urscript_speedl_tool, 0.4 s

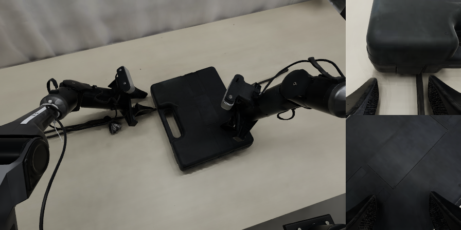R 153 574 296, -42 89 19, 41 0 91, 55. L -83 628 373, 75 60 26, 36 -4 -93, 52. Camera 656, 0 89 47, 100 0 0

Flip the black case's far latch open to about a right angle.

speedl(in_tool([-0.001, -0.001, 0.001, 0.00, 0.00, 0.00]), a=5) # right
rq_move(114) # right
speedl(in_tool([0.001, 0.002, 0.002, 0.01, 0.01, -0.01]), a=5) # left
rq_move(124) # left
